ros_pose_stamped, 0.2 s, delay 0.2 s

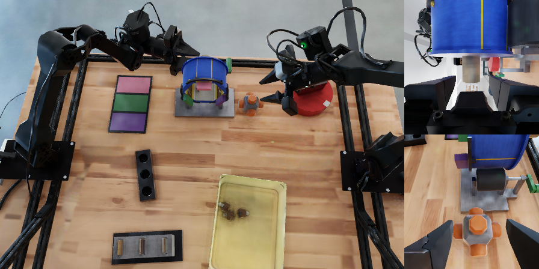R 200 -160 122, 0 77 -64, 100 0 0, 50. L 298 39 124, -31 -95 1, 0 -1 -100, 49. Camera -232 -10 863, 37 3 -93, 4 -100 -1
right_pose: {position: {x: 0.2001, y: -0.1603, z: 0.1224}, orientation: {x: -0.642, y: -0.640, z: -0.300, w: 0.297}}
right_gripper: {position: 0.0504}
left_pose: {position: {x: 0.2978, y: 0.0387, z: 0.1241}, orientation: {x: -0.113, y: -0.695, z: 0.701, w: 0.111}}
left_gripper: {position: 0.0494}

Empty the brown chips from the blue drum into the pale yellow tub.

right_pose: {position: {x: 0.2001, y: -0.1603, z: 0.1224}, orientation: {x: -0.642, y: -0.641, z: -0.300, w: 0.297}}
right_gripper: {position: 0.0516}
left_pose: {position: {x: 0.2895, y: 0.0254, z: 0.1237}, orientation: {x: -0.111, y: -0.696, z: 0.701, w: 0.114}}
left_gripper: {position: 0.0503}
